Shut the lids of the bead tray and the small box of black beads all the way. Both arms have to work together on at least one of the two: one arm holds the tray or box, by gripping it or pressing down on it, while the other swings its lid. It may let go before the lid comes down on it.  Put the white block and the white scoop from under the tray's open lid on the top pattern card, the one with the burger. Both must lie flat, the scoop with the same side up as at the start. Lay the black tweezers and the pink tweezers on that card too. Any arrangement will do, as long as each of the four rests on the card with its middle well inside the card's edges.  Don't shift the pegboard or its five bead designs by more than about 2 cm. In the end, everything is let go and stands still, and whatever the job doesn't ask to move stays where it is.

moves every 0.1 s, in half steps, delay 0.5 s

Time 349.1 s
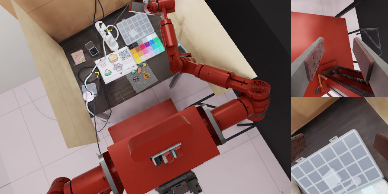C581 R494760413481584550597522499094e536710315 L480805211542567561576438517039e397727127

L528468489501504485500e493502505
L520478492501504489500e494502504
L512488495e498502504
L504496497e499502502
L500500500
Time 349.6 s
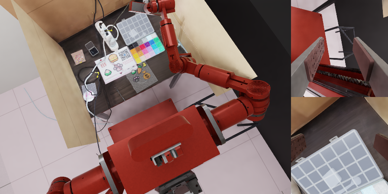C581 R494760413481584550597522499094e536710315 L494790208557554562560421513039e394728130

hold
hold
hold
L499500506502498501500e504502500
L498500521506496505500e514508498
